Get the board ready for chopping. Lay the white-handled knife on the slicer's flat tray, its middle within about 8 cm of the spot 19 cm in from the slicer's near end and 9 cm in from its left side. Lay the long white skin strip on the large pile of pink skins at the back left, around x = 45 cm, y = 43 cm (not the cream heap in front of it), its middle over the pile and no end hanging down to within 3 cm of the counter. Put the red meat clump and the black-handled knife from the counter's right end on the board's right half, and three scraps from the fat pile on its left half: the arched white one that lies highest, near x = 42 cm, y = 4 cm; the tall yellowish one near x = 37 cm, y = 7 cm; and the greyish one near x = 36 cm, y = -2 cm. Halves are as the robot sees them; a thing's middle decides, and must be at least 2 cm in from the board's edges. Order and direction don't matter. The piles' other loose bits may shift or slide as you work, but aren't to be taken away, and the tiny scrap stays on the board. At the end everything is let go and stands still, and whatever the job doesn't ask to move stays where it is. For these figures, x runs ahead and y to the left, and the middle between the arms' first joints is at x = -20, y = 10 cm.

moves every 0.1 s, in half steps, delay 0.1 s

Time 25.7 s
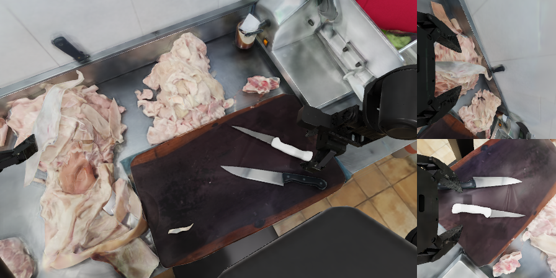C569 R577691306478597505529502596095e648582275 L383651310508560580599502489095e428632198

R489508515497510486500e454490563
R483502519499508487500e452492558
R478498517499506487500e451496553
R475500507498504488500e451500549
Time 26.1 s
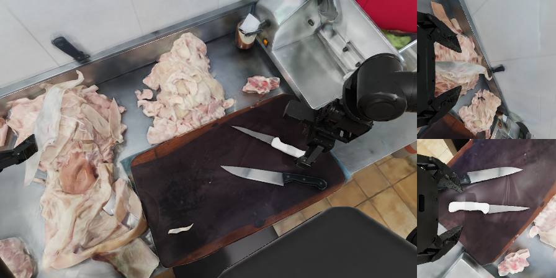C569 R575693309490599504538500593095e639580288 L383651310508560580599502489095e428632198

R478502501497504488500e454500542
R478500500498504490500e458502537
R477498499499502493500e464502528
R482498497499502493500e471504523
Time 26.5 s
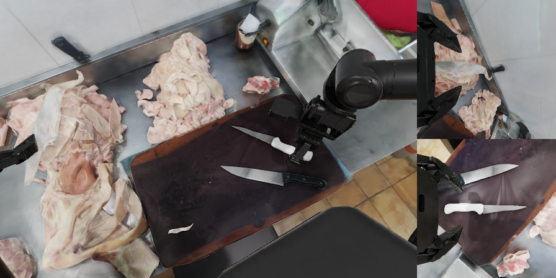C569 R570692309498600502541499591095e630580296 L383651310508560580599502489095e428632198

R486500498e478504517
R493502497499500497500e487502510
Re494502504
hold
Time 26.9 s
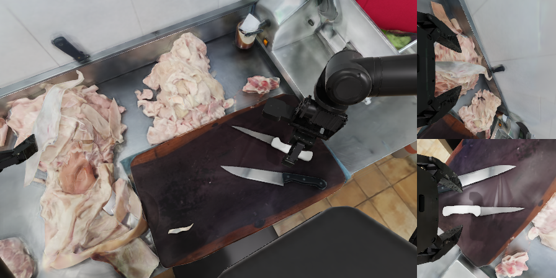C569 R568692309501600502542498591095e627580299 L383651310508560580599502489095e428632198

hold
hold
hold
R501508503498500499460
R500516504498500499460
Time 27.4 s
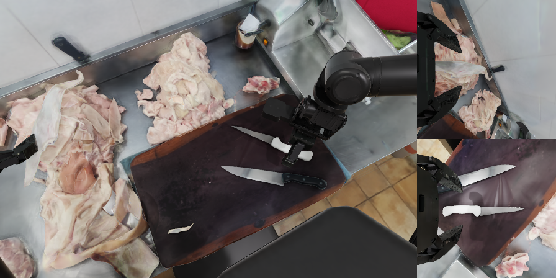C569 R568692309501600501542499591093e626581299 L383651310508560580599502489095e428632198

R501512503500500500460
R501504498500500500460
R501500498500500500460
R501500498500500500460
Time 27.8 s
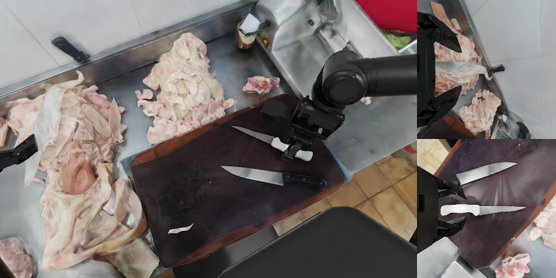C569 R568694310501600501542499591043e626581300 L383651310508560580599502489095e428632198

R501500498500500500464
R501500498500500500471
R501500498500500500471
R501500498498500499471
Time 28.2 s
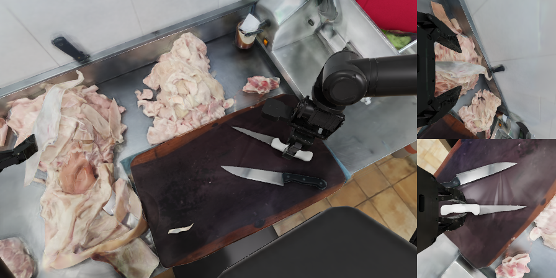C569 R568694309501600501542499591030e626581300 L383651310508560580599502489095e428632198

R503486499498504499490
R503474499500506500490
R509450504502516501490
R518432499502524501490
R527424503504530502490
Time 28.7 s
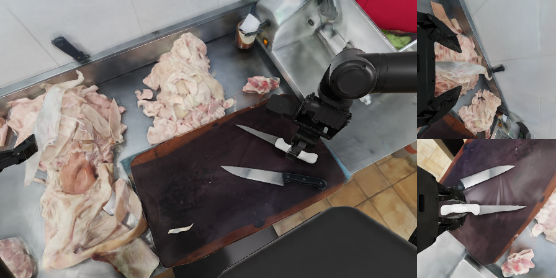C569 R570687307502600499549500587030e629579297 L383651310508560580599502489095e428632198

R533422499504536502490
R533436499504532502490
R529450499503526503490
R515472500501514503490
